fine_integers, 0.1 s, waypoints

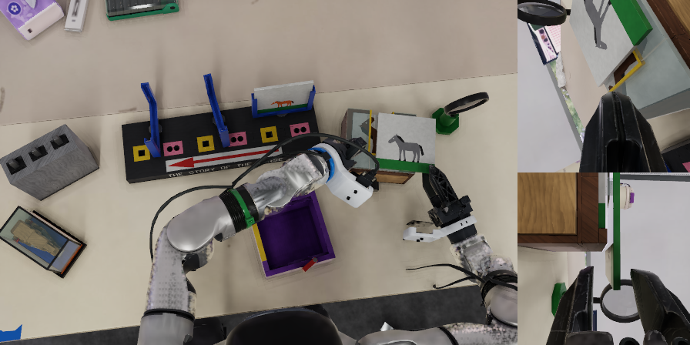R 291 -310 77, 96 29 0, 0 0 100, 27. L 346 -190 109, 41 -75 -53, -25 46 -85, 0. Camera 70 17 958, 28 -3 -96, -11 -99 0
29100,-31009,7676,10577,14260,14235,2735,34607,-19046,10931,-6341,24710,-13776,0

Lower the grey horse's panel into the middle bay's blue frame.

29840,-30803,7859,10560,14181,14257,2900,34879,-19235,11666,-6344,24388,-14044,0
